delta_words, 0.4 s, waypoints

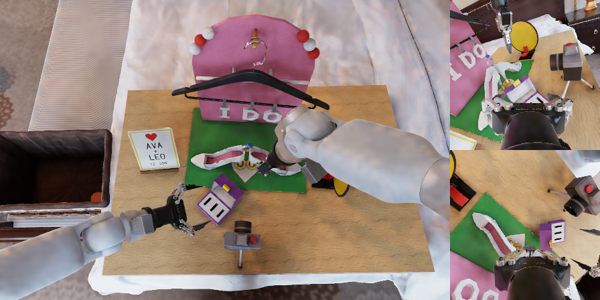R 75 849 314, -28 96 9, -75 -16 -64, 0. L -75 900 236, 77 52 37, 22 33 -92, 101. Camera 1077, -2 91 41, 100 2 0

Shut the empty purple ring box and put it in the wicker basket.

R left 39 down 46 away 10 tipnear 2 cw 27 tipleft 2 L left 30 down 53 near 44 tipnear 7 ccw 23 tipright 16 open 1
